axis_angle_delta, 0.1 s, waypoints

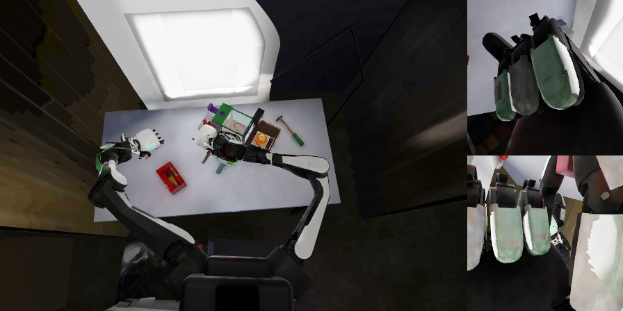R 400 116 202, -38 30 -87, -68 -73 4, 12, tips 45 96 71, 49 57 75, 24 79 11, 36 79 -5, 51 78 -21. L 431 405 119, -14 -14 -98, 73 -68 -1, 24, tips 20 -101 68, 22 -49 70, 16 -78 7, 32 -76 -5, 50 -74 -17. Camera 6 18 1191, 35 0 -94, 1 -100 1

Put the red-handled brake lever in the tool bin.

right position: -0.6 1.8 -0.4; rotation: -0.13 -0.11 0.98 2.4; gripper: 0.0; thumb: 0.0 0.0 0.0; index: 0.0 0.0 0.0
left position: 1.9 1.6 0.1; rotation: 0.74 -0.46 0.48 2.0; gripper: 3.1; thumb: 0.0 0.1 0.0; index: 0.0 -0.1 0.0; middle: 0.0 0.0 0.0; ring: 0.0 0.0 0.0; little: 0.0 0.0 0.0
